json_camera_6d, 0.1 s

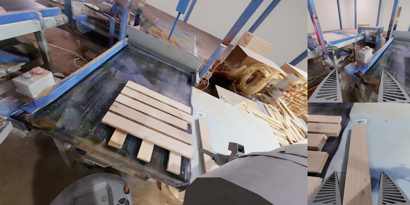R 331 295 741, -18 8 98, 93 34 14, 119. L -464 69 317, -44 -47 77, 88 -5 47, 119. Base. Head -29 51. Camera 613, 33 -64 -69
{"right": {"position": [0.331, 0.295, 0.741], "rotation": [0.320, -0.937, 0.138, 0.931, 0.338, 0.137], "gripper": 0.119}, "left": {"position": [-0.464, 0.069, 0.317], "rotation": [0.180, -0.883, -0.433, 0.882, -0.050, 0.469], "gripper": 0.119}, "base": [0.000, 0.000, 0.000], "head": [-0.500, 0.887]}

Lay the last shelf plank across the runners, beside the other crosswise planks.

{"right": {"position": [0.330, 0.296, 0.743], "rotation": [0.320, -0.937, 0.138, 0.931, 0.338, 0.137], "gripper": 0.120}, "left": {"position": [-0.464, 0.069, 0.317], "rotation": [0.180, -0.883, -0.433, 0.882, -0.050, 0.468], "gripper": 0.119}, "base": [0.000, 0.000, 0.000], "head": [-0.500, 0.884]}
